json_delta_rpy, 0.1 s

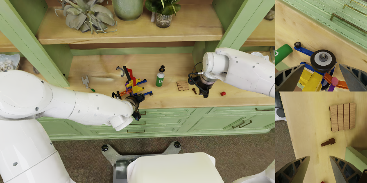R 495 -320 87, 16 -15 -98, 98 -9 17, 39. L 464 49 60, 59 -24 -77, -27 84 -47, 64. Camera 85 53 809, 50 -2 -87, -5 -100 0

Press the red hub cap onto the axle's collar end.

{"right": {"position": {"x": -0.2, "y": -14.2, "z": -2.0}, "rotation": {"roll": -2.7, "pitch": 0.9, "yaw": 2.9}, "grip": 0.46}, "left": {"grip": 0.72}}
